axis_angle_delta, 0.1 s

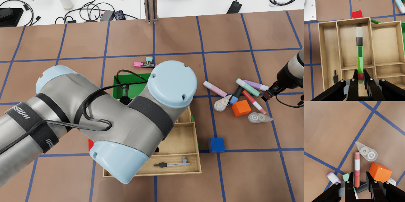R 503 -442 95, -5 9 -99, -54 84 10, 29. L 332 2 218, 0 17 -99, 100 -5 -1, 14. Camera 183 -30 793, 41 4 -91, -1 -100 -5

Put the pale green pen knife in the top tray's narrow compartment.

right position: 0.0 0.0 0.0; rotation: 0.68 0.67 -0.28 0.1; gripper: 2.9
left position: -5.9 -8.6 -0.8; rotation: 0.52 -0.03 0.85 4.0; gripper: 0.0
